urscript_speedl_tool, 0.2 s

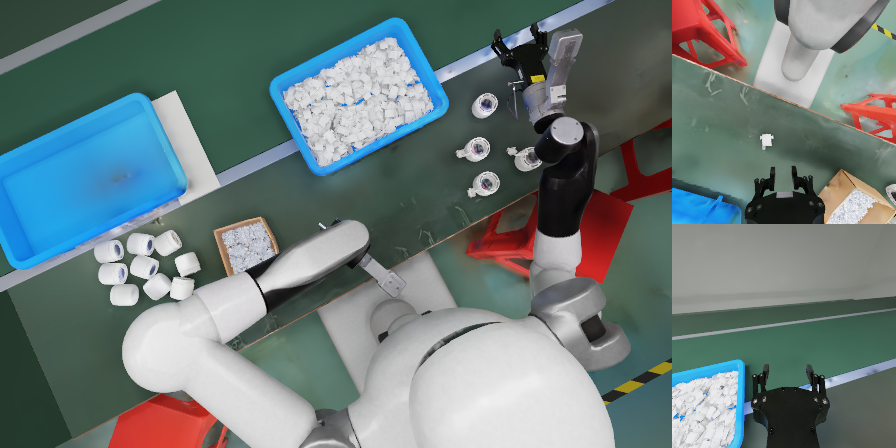R 374 879 437, -17 26 95, 98 0 17, 69. L 10 1052 7, -1 100 1, -62 0 -78, 30. Camera 1132, 0 100 5, 100 0 0

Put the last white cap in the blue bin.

speedl(in_tool([0.000, 0.000, 0.000, 0.00, 0.00, 0.00]), a=5) # right
rq_move(0) # right
speedl(in_tool([0.095, -0.122, 0.092, 0.01, 0.00, 0.00]), a=5) # left
rq_move(140) # left
